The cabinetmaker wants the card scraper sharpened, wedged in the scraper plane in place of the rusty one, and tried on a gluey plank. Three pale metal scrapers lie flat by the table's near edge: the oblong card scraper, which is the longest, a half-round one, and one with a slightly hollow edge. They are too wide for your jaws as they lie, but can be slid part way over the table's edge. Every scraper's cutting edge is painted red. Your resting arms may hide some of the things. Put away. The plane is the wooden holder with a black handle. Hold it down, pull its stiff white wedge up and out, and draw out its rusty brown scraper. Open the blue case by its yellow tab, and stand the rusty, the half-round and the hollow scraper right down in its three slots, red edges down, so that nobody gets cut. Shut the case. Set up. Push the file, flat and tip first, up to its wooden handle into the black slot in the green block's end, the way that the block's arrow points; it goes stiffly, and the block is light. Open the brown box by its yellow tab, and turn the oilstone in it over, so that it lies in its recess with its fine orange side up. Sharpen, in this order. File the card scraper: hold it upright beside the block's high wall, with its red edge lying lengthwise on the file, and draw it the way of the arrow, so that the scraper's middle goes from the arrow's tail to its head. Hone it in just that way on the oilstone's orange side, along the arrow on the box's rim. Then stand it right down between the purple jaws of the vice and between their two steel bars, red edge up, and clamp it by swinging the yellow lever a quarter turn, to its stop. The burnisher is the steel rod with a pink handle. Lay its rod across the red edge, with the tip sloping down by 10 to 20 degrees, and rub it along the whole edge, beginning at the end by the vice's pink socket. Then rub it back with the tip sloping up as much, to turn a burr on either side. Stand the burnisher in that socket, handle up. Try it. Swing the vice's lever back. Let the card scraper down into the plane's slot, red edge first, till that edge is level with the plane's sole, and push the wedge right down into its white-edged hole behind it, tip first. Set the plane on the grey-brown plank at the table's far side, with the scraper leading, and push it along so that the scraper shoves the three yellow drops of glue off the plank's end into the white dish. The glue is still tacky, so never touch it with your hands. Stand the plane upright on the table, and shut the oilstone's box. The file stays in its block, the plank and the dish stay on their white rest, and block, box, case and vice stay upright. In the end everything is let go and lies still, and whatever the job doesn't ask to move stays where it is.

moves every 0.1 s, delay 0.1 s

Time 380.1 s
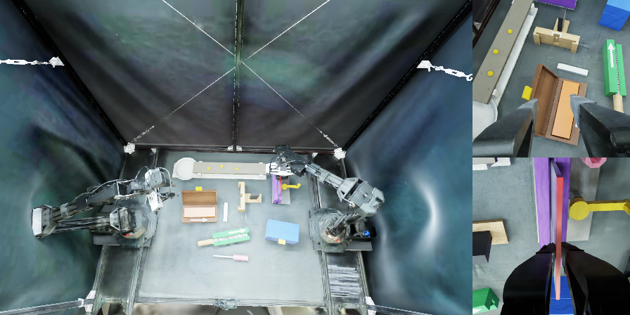C564 R554777358504600497600495495004 L442733328574563524531500405030

L506510503499500503500
R500507500501500501497 L506510503500500503500
R500515499 L505511503500500504500
R500520499502500502497 L505511504500500504500
R501519498 L505511504500499504500
R501517497502500501497 L505511504500499504500
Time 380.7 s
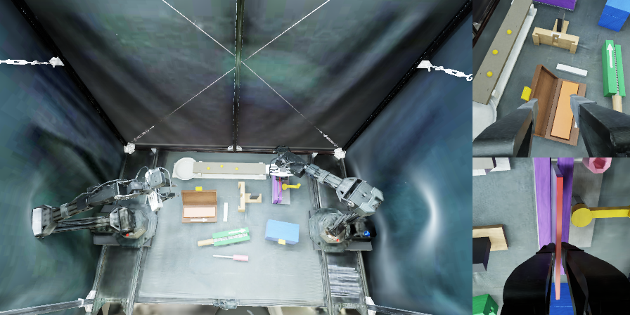C564 R554781359503600498600496495004 L442733328574562524531500405030

R501511497 L505510503500500504500
R501509498 L505511503500500504500
R500509498501501501497 L505510503500500503500
R501511498 L505510503500500503500
R500512498 L506511503500500504500
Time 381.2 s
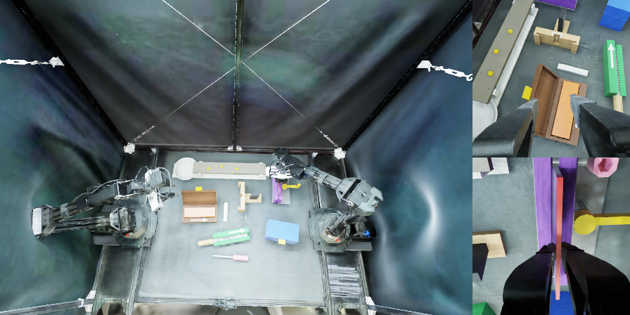C564 R555785358503600500600498495004 L442733328574562524531500405030

R501512498501500501497 L505511503500500504500
R501509498 L505511503500500504500
R500505498 L505511503500500504500
R501503498 L505511503500500504500
R500502498 L505511503500500504500
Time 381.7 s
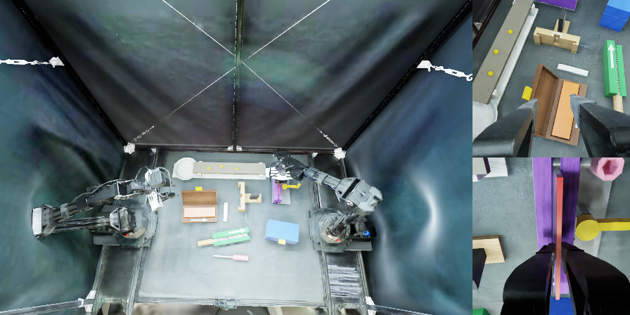C564 R555787358502600501600498495004 L442733328574562524531500405030

R501502498 L505511503500500504500
R500502498 L505511503500500504500
R501502498 L504509501
R501502498 L503505501
R500502498 L502503500
R500502498 L501502501
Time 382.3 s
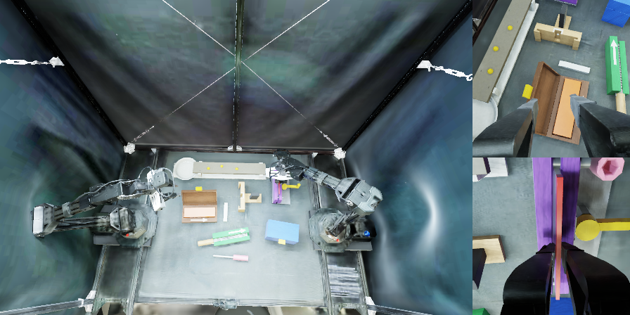C564 R555787358502600501600498495004 L443735329572565524531501405030

R500502498
R501502498
R501502498
R501502498
R500502498
R500502498
R500502498
R501502498
R500502498
R501502498
R501502498
R501502498499501500531
R500502498499501500531
R501502499500501500523
R500502498500500500505
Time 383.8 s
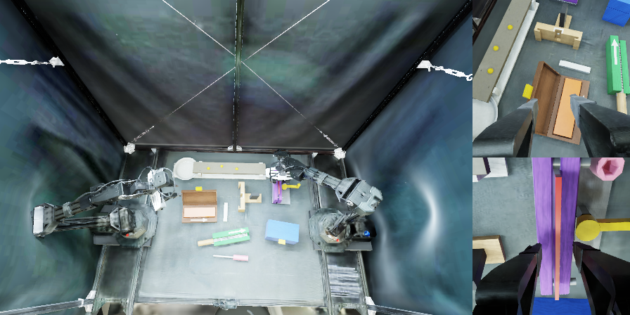C564 R555787358501600502600499495030 L443736329572565524531501405030

hold
R500501498
R500501498
R500501498
R501501498
R504482499
R507464500
R517460504
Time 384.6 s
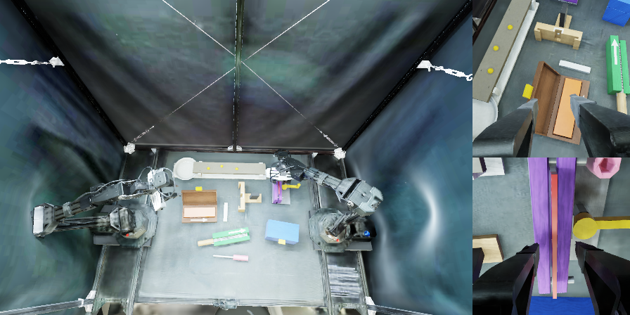C564 R556786358503600501600497495033 L443736329572565524531501405030

R528468506
R529478505
R533494501
R534505498
R532510498499501501500
